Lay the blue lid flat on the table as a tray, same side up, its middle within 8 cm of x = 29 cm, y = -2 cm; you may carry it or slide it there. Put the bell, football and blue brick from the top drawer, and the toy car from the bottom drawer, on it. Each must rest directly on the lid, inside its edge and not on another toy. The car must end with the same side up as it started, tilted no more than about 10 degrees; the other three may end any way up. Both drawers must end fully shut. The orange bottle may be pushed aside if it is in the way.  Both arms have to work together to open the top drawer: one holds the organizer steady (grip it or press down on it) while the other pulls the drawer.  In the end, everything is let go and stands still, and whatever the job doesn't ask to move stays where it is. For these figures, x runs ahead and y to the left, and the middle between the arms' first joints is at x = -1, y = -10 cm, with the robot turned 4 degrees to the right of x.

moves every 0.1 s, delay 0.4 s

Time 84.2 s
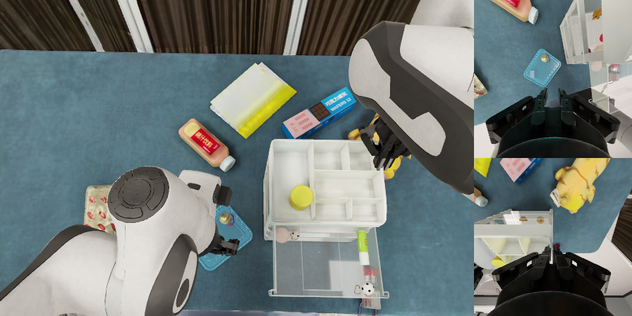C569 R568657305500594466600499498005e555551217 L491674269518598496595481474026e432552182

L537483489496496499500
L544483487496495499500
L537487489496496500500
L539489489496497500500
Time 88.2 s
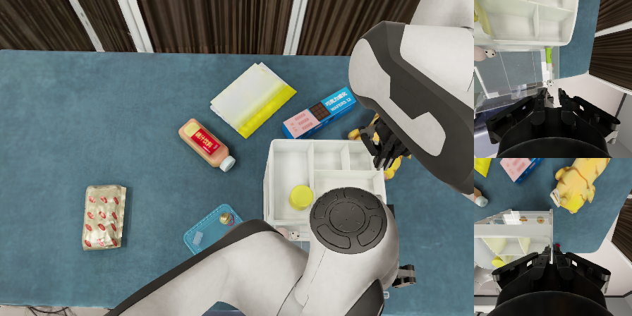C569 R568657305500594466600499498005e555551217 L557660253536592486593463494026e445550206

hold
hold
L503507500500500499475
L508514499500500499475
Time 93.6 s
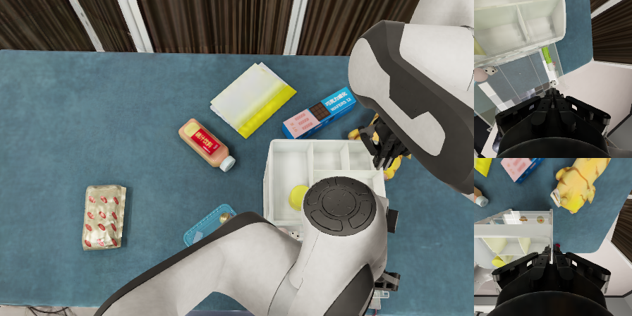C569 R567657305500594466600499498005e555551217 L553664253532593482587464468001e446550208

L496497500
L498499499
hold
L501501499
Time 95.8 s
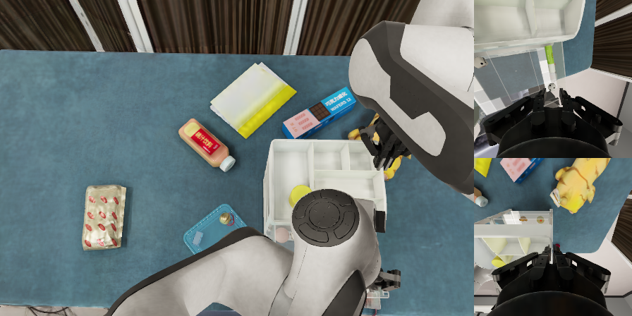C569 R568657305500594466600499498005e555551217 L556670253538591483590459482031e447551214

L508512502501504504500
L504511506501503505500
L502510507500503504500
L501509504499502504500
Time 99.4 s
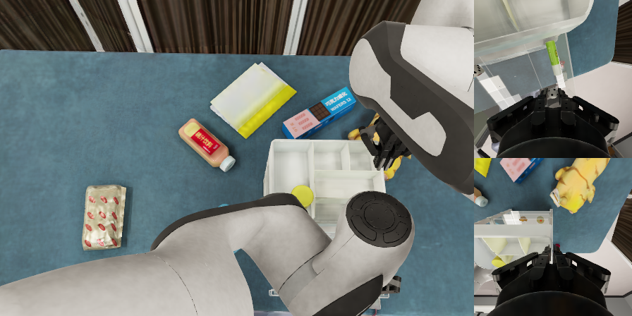C569 R568657305500594466600499498005e555551217 L556678252520596482593476471023e451554226

L453453513516500503490
L443463514519499505490
L437473514519499506490
L433480515519500505490
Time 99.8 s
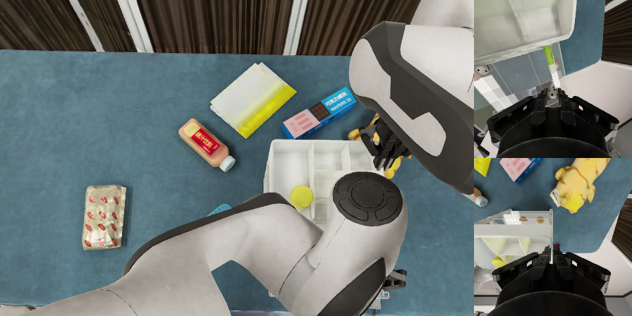C569 R568657305500594465600499498005e555551217 L555667254525595480591470472023e448551218

L432482516519501504490
L433483517519502503490
L444486512516502502490
L445490512515503500490
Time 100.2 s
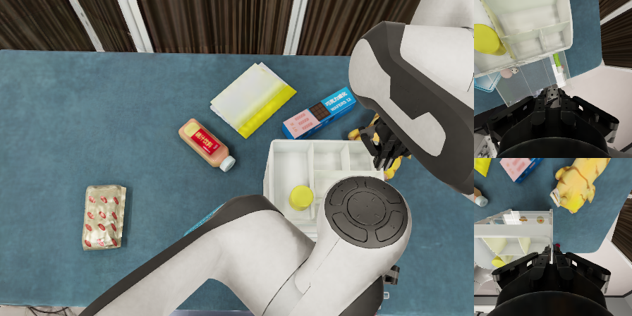C569 R568657305500594465600499498005e555551217 L546658258521597493592478468023e442550200

L445495512514505498490
L441498515515507497490
L448499512513506497490
L448504511512507495490
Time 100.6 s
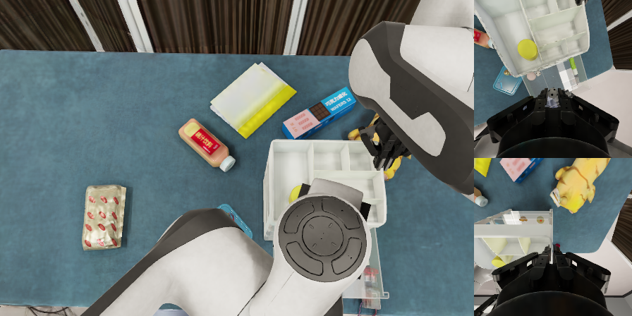C569 R568657305500594465600499498005e555551217 L531654263518598508592486462023e436552185

L449509509511509494490
L447514510510511493490
L453512508509508494490
L457517508507509494490
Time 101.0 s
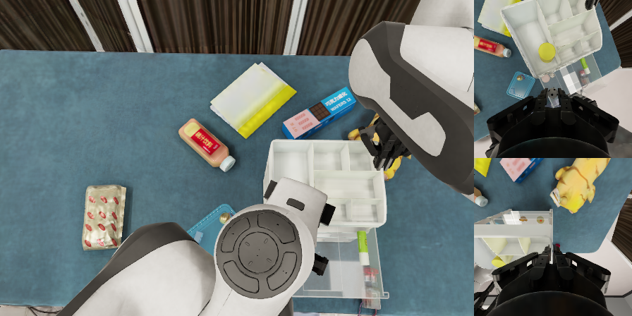C569 R568657305500594465600499498005e555551217 L521656267520597515589489455023e431554179

L462521508505510494490
L463527510504512493490
L471523508503509494490
L476529512501508496490e504491529
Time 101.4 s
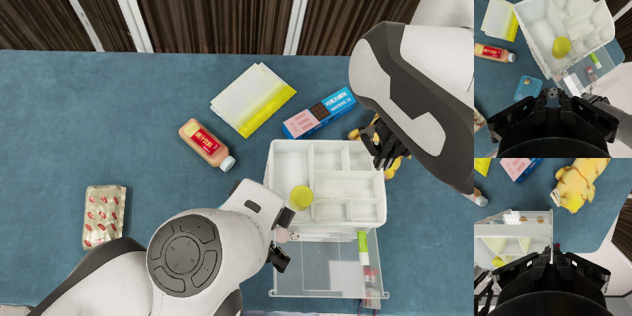C569 R568657305500594465600499498005e555551217 L509662271526595518582488445023e425554179

L480532516499508498490e515489541
L481536521497509498490
L485530520497507498490
L487532521496507499490
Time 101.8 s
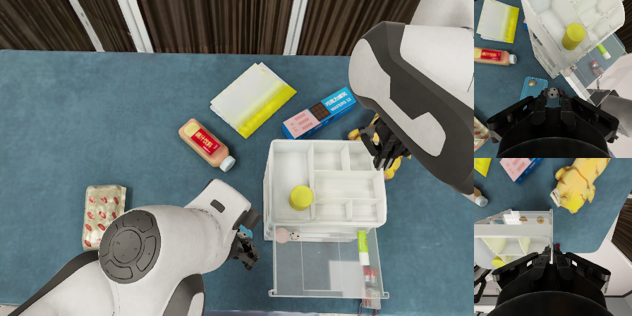C569 R568657305500594465600499498005e555551217 L501669273532593517576485436023e423552184

L489533520495507501490
L489534520495507501490
L492527517496505501490
L490524514496503501490
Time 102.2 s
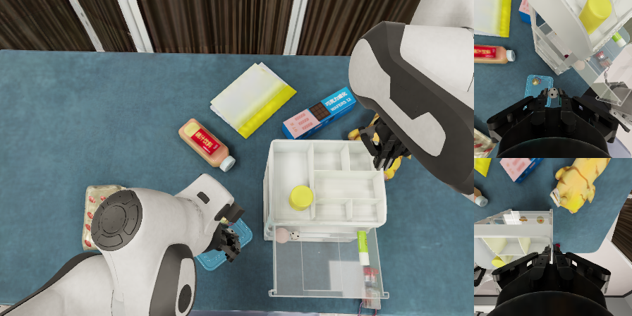C569 R568657305500594465600499498005e555551217 L495679277534594510569483430023e427549197

L490519511496502501490
L488515509497502501490
L487511509497502501490
L488507508498503501490
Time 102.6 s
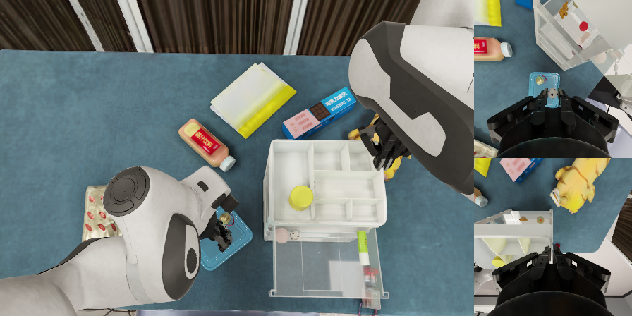C569 R568657305500594465600499498005e555551217 L491690281531595502565481426023e434549211

L489504508498502501490
L491502507
L492501506498502500490
L492501505
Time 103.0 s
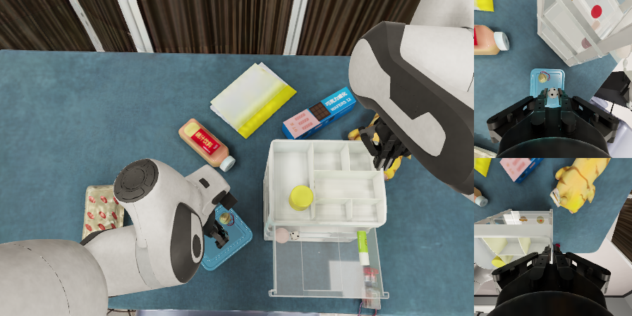C569 R568657305500594465600499498005e555551217 L489697282527596497564479426023e439550220

L492501505498501500490
L494499505
L495496505
L497494505
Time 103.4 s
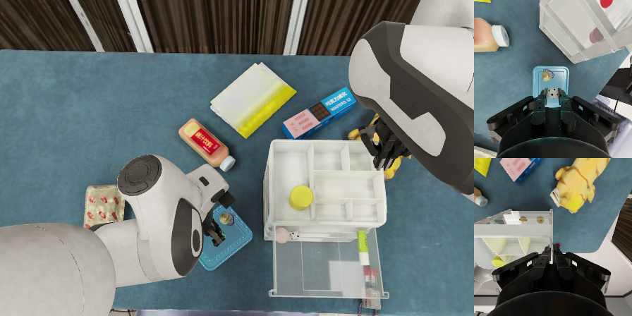C569 R568657305500594465600499498005e555551217 L487700282524597494563480425023e441551224

L497492505
L497491504
L497491504
L497492503
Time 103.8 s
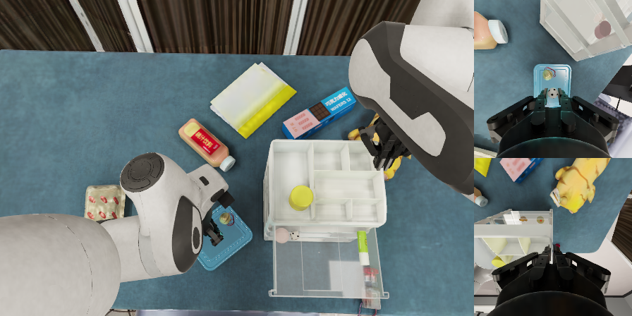C569 R568657305500594465600499498005e555551217 L486702283523597493563480425023e441551225

L498492502
L499493500
L501493498
L501494497
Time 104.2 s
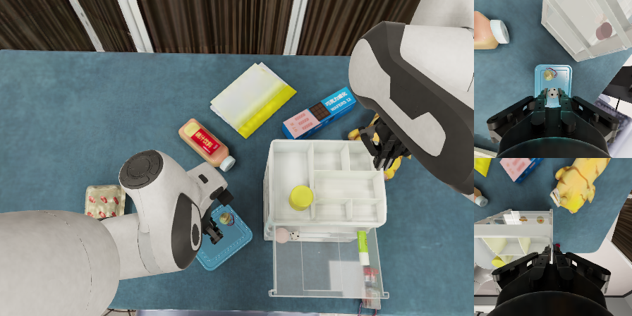C569 R568657305500594465600499498005e555551217 L485702284523597492564479426023e441551226

L501496497
L499498496
L498500496
L497502496
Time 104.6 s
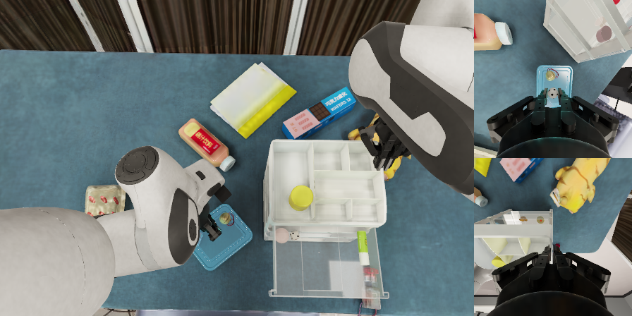C569 R568657305500594465600499498005e555551217 L485701285524597492563478426023e441551226

L498502498
hold
hold
hold
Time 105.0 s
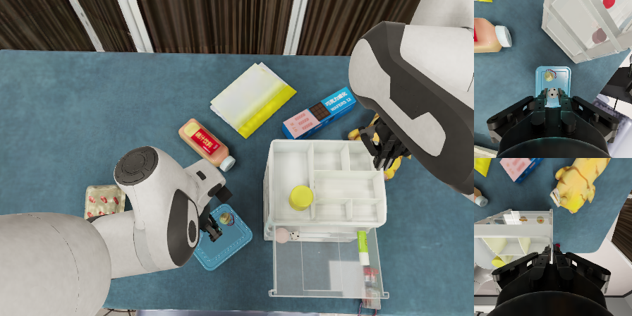C569 R568657305500594465600499498005e555551217 L485700284525597493563478425023e440551224

hold
hold
hold
hold
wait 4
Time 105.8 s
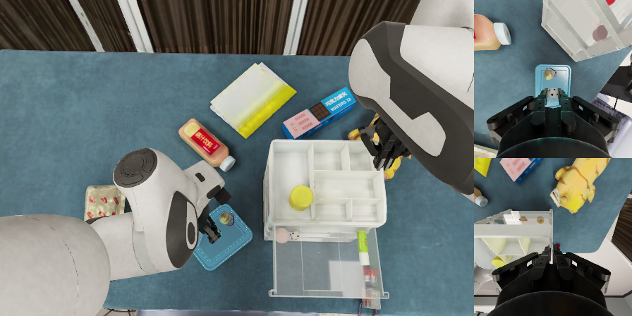C569 R568657305500594465600499498005e555551217 L485700283524597493563478425023e440551224

L502508501
L504514502
L504516502
L504521503
L504523504
L505523505
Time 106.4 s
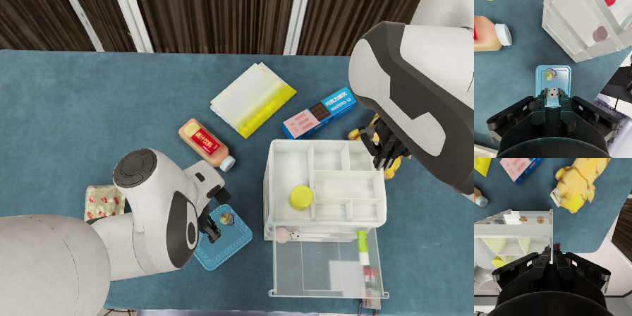C569 R567657305500594465600499498005e555551217 L485700284525597493563479425023e440551224

L506520506
L504519504
L503517502
L501517500
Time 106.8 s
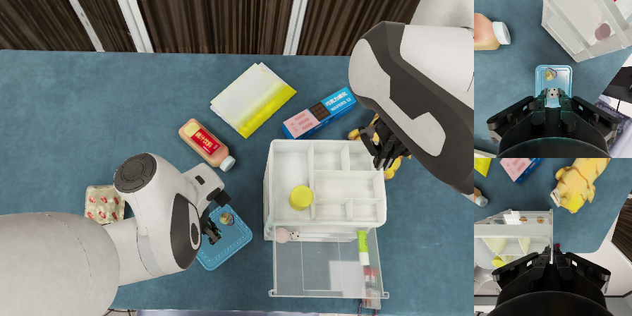C569 R567657305500594465600499498005e555551217 L485703283525597494563479425023e442552226

L500515500
L501513501
L501512502
L502510503
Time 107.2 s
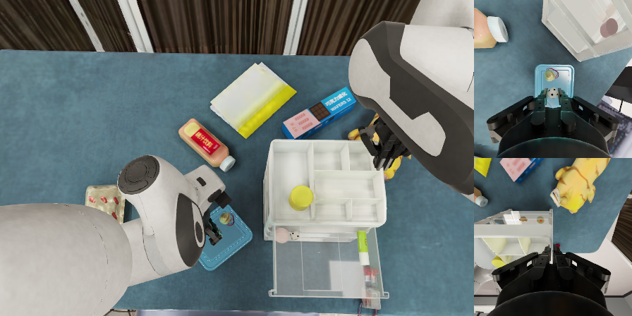C569 R567657305500594465600499498005e555551217 L485705283525597494563479425023e444553229

L502510503
L502509503
L502509503
L502509503
